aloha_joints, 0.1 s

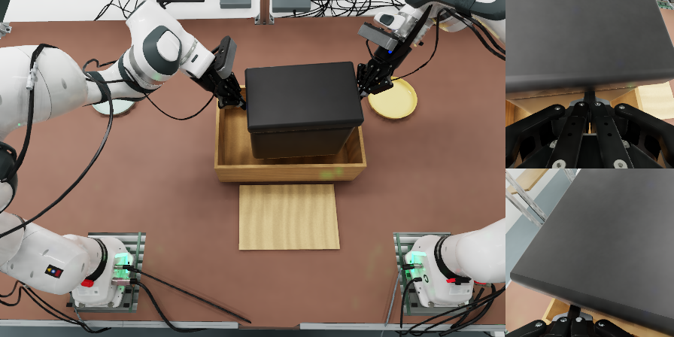R joints 11 13 2 -108 37 88 -103, 424 -259 270, -57 49 -65, 82 38 -43, 0. L joints -22 7 -12 -120 -51 126 88, 410 66 265, -24 -63 -73, -97 11 22, 1. Camera -42 28 1025, 32 2 -95, -1 -100 -2
[-0.391, 0.123, -0.216, -2.095, -0.898, 2.199, 1.537, 0.01, 0.191, 0.235, 0.027, -1.892, 0.640, 1.538, -1.792, 0.01]

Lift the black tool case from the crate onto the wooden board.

[-0.394, 0.083, -0.225, -2.021, -0.892, 2.124, 1.469, 0.00, 0.193, 0.207, 0.044, -1.832, 0.702, 1.456, -1.739, 0.00]
